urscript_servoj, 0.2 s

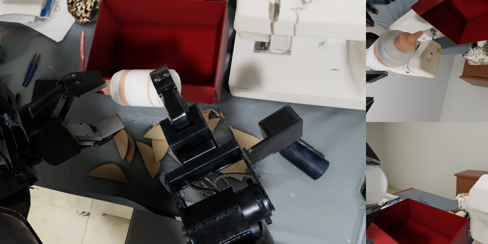R joints 30 -13 14 -156 -103 15 -50, 316 -34 286, 75 59 -28, -22 -17 -96, 55. L joints 35 16 -14 -163 117 6 53, 276 31 310, 68 -68 -27, 37 0 93, 90. Camera 182 -169 713, 19 22 -96, 21 -96 -18
servoj([0.5271, -0.2245, 0.2427, -2.7239, -1.8047, 0.2579, -0.8807]) # right
rq_move(122) # right
servoj([0.6148, 0.2819, -0.2368, -2.8494, 2.0423, 0.1050, 0.9331]) # left
rq_move(41) # left

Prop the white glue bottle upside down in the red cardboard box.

servoj([0.3248, -0.2866, 0.2999, -2.6470, -1.6708, 0.4357, -0.8804]) # right
rq_move(149) # right
rq_move(40) # left
